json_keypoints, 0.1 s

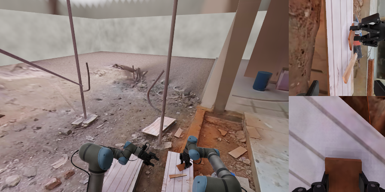R 665 -145 125, -4 12 -99, -70 -71 -5, 47. L 561 80 181, 10 -90 -42, 2 -42 91, 87. Camera -373 -163 1238, 86 33 -40, 36 -93 0
{"right": {"points": [669.9, -159.0, 244.5, 688.6, -121.1, 127.2, 641.6, -169.2, 123.6]}, "left": {"points": [549.7, 187.9, 231.7, 562.4, 57.0, 229.5, 559.9, 102.5, 132.2]}}

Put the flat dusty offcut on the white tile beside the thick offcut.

{"right": {"points": [669.3, -159.0, 235.7, 675.6, -133.5, 117.4, 652.6, -156.9, 115.7]}, "left": {"points": [549.6, 187.6, 231.7, 562.3, 56.7, 229.7, 560.0, 102.2, 132.2]}}
